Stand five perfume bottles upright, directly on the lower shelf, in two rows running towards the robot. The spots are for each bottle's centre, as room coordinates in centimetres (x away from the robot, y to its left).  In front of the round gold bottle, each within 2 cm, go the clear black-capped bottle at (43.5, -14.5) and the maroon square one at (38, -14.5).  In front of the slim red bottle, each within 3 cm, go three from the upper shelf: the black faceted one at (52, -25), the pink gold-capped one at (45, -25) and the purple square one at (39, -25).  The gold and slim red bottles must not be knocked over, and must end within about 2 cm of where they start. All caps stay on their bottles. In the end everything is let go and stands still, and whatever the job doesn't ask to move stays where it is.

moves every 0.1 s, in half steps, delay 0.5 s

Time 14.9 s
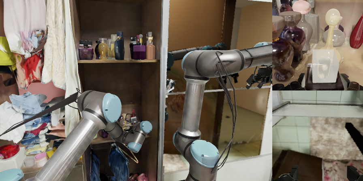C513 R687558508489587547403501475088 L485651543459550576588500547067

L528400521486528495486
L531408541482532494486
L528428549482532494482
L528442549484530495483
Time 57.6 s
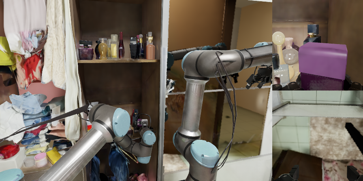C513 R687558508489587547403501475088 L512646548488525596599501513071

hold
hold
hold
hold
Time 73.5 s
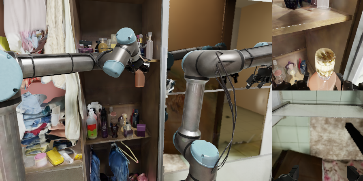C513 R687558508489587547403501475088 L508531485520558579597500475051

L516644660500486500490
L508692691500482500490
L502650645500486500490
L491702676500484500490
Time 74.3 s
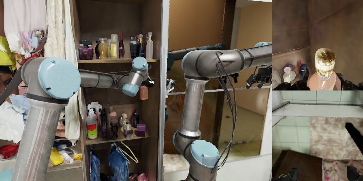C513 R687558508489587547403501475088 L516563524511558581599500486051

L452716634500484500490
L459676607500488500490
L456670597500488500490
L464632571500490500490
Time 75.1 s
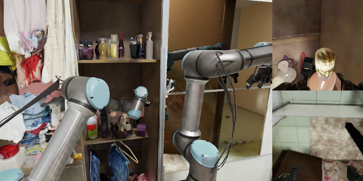C513 R687558508489587547403501475088 L510607557501557582600500498051

L497510506
L498506504
L498504504
hold
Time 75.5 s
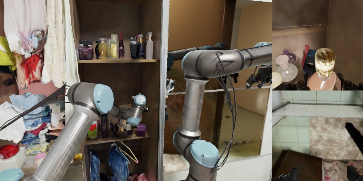C513 R687558508489587547403501475088 L507619563499557582600500501051

hold
hold
hold
hold
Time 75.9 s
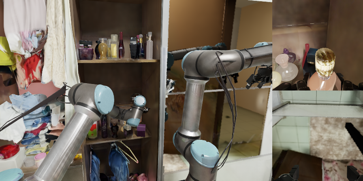C513 R687558508489587547403501475088 L507621564499557582600500501051

L500510500
L500522502
L500534504
L498544504
L498538504
L498538504
L498538504
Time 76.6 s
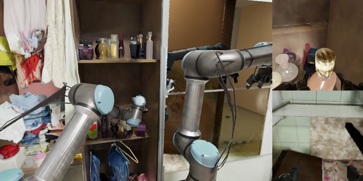C513 R687558508489587547403501475088 L506621565499557582600500501051

L498534504
L498536504
L498534504
L498534504
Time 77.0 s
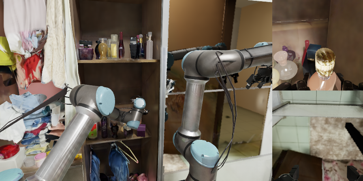C513 R687558508489587547403501475088 L506625565499557582600500501051

L500526502
L500524502
L500522502
L500522502
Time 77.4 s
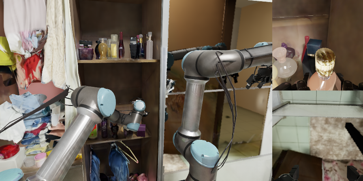C513 R687558508489587547403501475088 L506629566499557582600500501051

L498522504
L498520504
L498516502
L500514502
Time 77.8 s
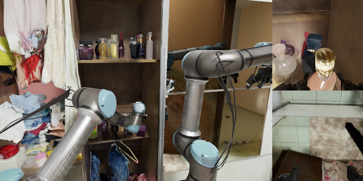C513 R687558508489587547403501475088 L506633566499557582600500501051

L500512502
L500512500
L500512500
L500512500
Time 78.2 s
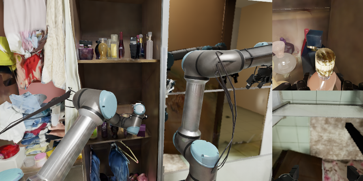C513 R687558508489587547403501475088 L506635566499557582600500501051

L500512500
L500512502
L500510502
L500508502
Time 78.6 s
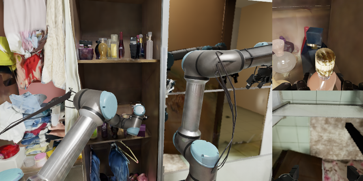C513 R687558508489587547403501475088 L506637567499557582600500501051

L500506500
L500508500
L500508500
L500508500
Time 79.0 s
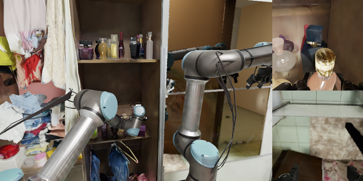C513 R687558508489587547403501475088 L506638567499557582600500501051

L500508500
L500506500
L500506500
L500506500
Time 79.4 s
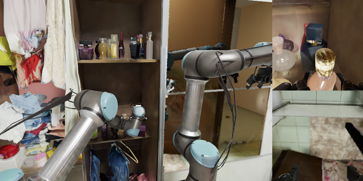C513 R687558508489587547403501475088 L506639567499557582600500501051

hold
hold
hold
hold
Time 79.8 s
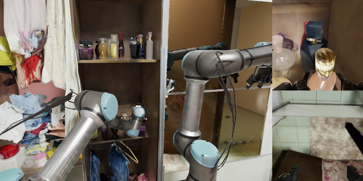C513 R687558508489587547403501475088 L506640567499557582600500501051

hold
hold
L500502500
L500502500500500500514
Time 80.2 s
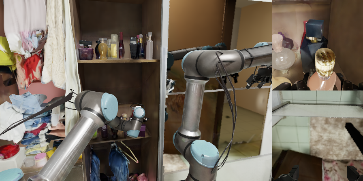C513 R687558508489587547403501475088 L506641567499557582600500501051

L500502500500500500513
L500502500500500500513
L500502500500500500513
L499492488500500500512
L500482474
L500464452
L502442434
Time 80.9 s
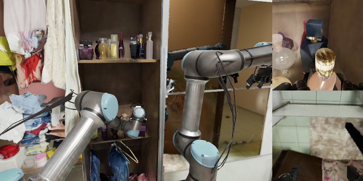C513 R687558508489587547403501475088 L506641567499557582600500501052

L503428418
L506420406500498500500
L509414392500494500500
L512410381500492500500
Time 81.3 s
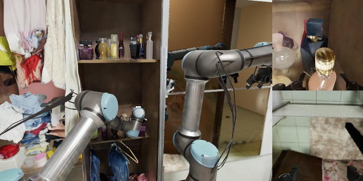C513 R687558508489587547403501475088 L505641566499558582600500501064

L517408373500490500500
L519408369500488500500
L519414375500488500500
L518420383500488500500
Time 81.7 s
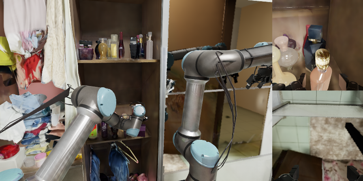C513 R687558508489587547403501475088 L506634557498557582600500502064

L517432401500488500500
L513440415500490500500
L512454435500492500500
L508466451
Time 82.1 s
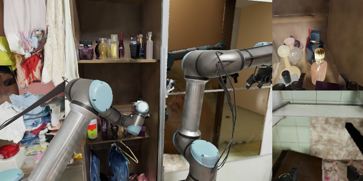C513 R687558508489587547403501475088 L508623543495558582600500506064

L505476466
L502486480
L501490488
L501494494
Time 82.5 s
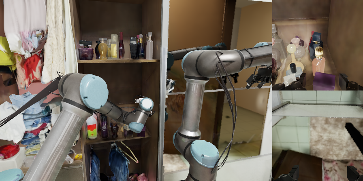C513 R687558508489587547403501475088 L510615530491558581599500510064

L500496496
L500496496
L500496498
hold
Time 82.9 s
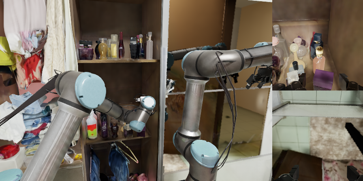C513 R687558508489587547403501475088 L511612526490558581599500512064

hold
hold
hold
hold
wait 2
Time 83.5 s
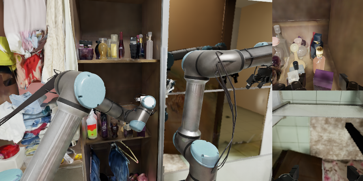C513 R687558508489587547403501475088 L511611525490558581599500512064

hold
hold
hold
hold
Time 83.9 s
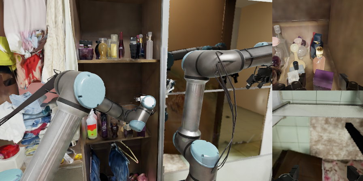C513 R687558508489587547403501475088 L511611525490558581599500512064

hold
hold
hold
hold
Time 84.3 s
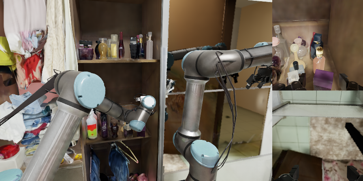C513 R687558508489587547403501475088 L511611525490558581599500512064

done
